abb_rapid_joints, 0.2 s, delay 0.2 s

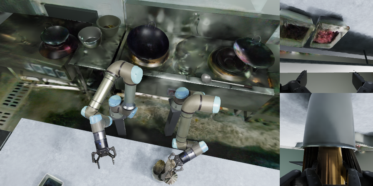R joints -108 -51 111 -214 -142 20, -601 -37 180, -30 91 -28, -95 -32 -3, 47. L joints 232 -102 124 -167 -50 -21, -581 373 399, -88 -13 -46, 11 -99 7, 87. Camera -848 204 1561, 56 -8 -83, -14 -99 0
T_ROB_R: MoveAbsJ [-107.7,-51.0,111.1,-214.1,-141.5,20.4], vmax, fine, tool0;
T_ROB_R: g_MoveTo 47.2;
T_ROB_L: MoveAbsJ [231.9,-101.7,124.3,-166.5,-50.4,-20.6], vmax, fine, tool0;
T_ROB_L: g_MoveTo 86.8;

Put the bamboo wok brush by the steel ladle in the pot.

T_ROB_R: g_MoveTo 64.3;
T_ROB_L: g_MoveTo 87.2;
